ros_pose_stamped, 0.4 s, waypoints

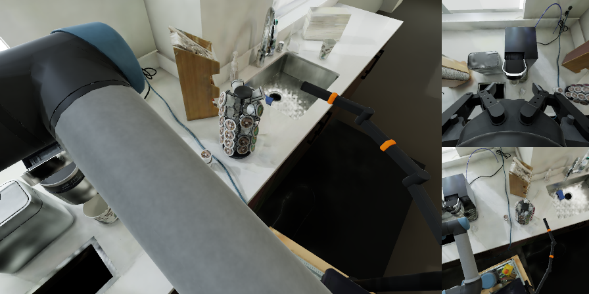R 570 49 521, 44 -7 -90, -15 -99 0, 85. Camera 151 1 817, 33 -47 -82, -81 -58 0
pose: {position: {x: 0.5697, y: 0.0488, z: 0.5207}, orientation: {x: 0.971, y: -0.075, z: 0.226, w: 0.017}}
gripper: {position: 0.0847}

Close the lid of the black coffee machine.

finished: true
